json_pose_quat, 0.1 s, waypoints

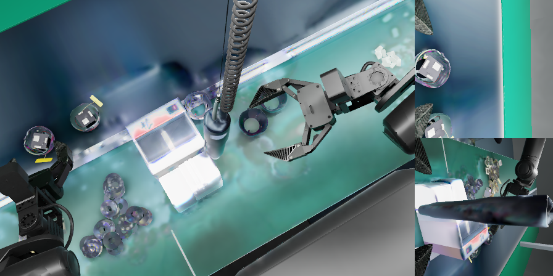R 292 -114 201, 20 88 -44, 97 -22 -1, 95. L 529 312 72, 86 -6 -50, -6 -100 0, 94. Camera 168 50 948, 20 -11 -97, -48 -88 0
{"right": {"position": [0.292, -0.114, 0.201], "rotation": [0.332, -0.664, -0.527, -0.413], "gripper": 0.095}, "left": {"position": [0.529, 0.312, 0.072], "rotation": [0.016, 0.866, -0.027, 0.498], "gripper": 0.094}}

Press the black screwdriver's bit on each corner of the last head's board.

{"right": {"position": [0.293, -0.114, 0.201], "rotation": [0.332, -0.660, -0.533, -0.413]}, "left": {"position": [0.517, 0.312, 0.091], "rotation": [0.015, 0.865, -0.032, 0.500], "gripper": 0.095}}
